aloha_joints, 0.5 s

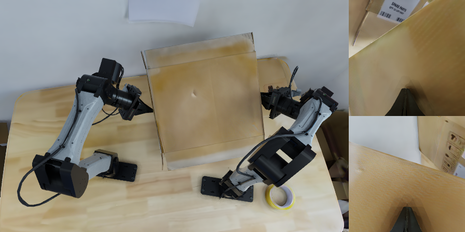R joints -36 95 75 -75 -66 22, 320 -272 219, 51 76 -41, -58 -5 -81, 0. L joints -4 67 62 -73 46 -59, 199 96 219, 10 -73 -67, 74 -40 54, 0. Camera -99 -40 970, 36 6 -93, 16 -99 0
[-0.066, 1.173, 1.078, -1.269, 0.810, -1.033, 0.00, -0.629, 1.663, 1.316, -1.306, -1.151, 0.379, 0.00]

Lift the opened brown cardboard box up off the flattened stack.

[-0.087, 1.025, 1.158, -1.228, 0.766, -0.940, 0.00, -0.553, 1.545, 1.299, -1.309, -1.267, 0.038, 0.00]
